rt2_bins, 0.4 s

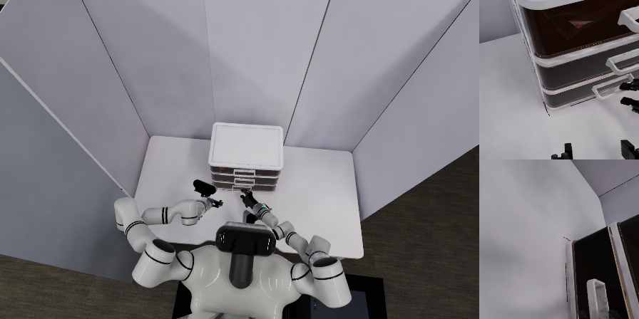R 419 16 72, 66 54 -52, 61 2 79, 31. L 334 153 188, 48 -14 -86, -27 -96 0, 62. Camera -93 18 1453, 46 2 -89, 10 -99 2

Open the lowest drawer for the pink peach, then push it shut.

0 121 128 135 128 128 128 129 128 128 128 128 128 128 0
